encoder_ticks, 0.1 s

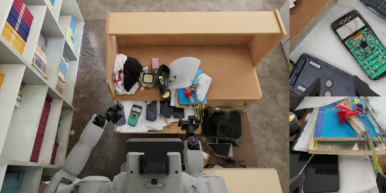R joints 32 -3 -3 126 -4 -27 -1, 436 -253 116, 92 -2 -40, -2 -100 0, 90. L joints -9 42 -12 -117 6 46 37, 469 203 96, 44 -47 -76, -78 -63 -6, 40. Camera 57 27 1351, 39 1 -92, 0 -100 -1
2412,2012,2011,3478,1999,1737,2042,90,1941,2527,1907,720,2121,2567,2469,40

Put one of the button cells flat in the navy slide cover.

2412,2012,2011,3478,1999,1737,2042,89,2205,2675,1641,820,1960,2516,2728,30
